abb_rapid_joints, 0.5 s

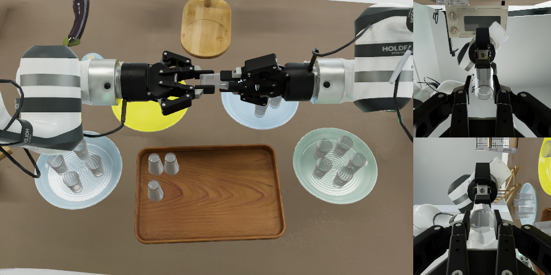R joints 2 16 13 -127 96 100 -54, 475 -19 194, -8 100 1, 0 1 -100, 33. L joints -12 9 -12 -135 -109 105 -33, 471 15 195, 9 -100 0, 100 9 1, 33. Camera -16 3 850, 49 1 -87, 6 -100 2
T_ROB_R: MoveAbsJ [2.1,15.8,12.9,-127.0,96.2,99.6,-53.8], vmax, fine, tool0;
T_ROB_R: g_MoveTo 33.1;
T_ROB_L: MoveAbsJ [-11.6,8.7,-11.5,-135.3,-108.6,104.8,-32.8], vmax, fine, tool0;
T_ROB_L: g_MoveTo 32.8;

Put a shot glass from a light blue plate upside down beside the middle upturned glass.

T_ROB_R: MoveAbsJ [2.2,15.7,12.9,-127.1,96.2,99.6,-53.7], vmax, fine, tool0;
T_ROB_R: g_MoveTo 6.2;
T_ROB_L: MoveAbsJ [-11.6,9.1,-11.5,-135.0,-108.4,104.6,-32.8], vmax, fine, tool0;
T_ROB_L: g_MoveTo 0.0;
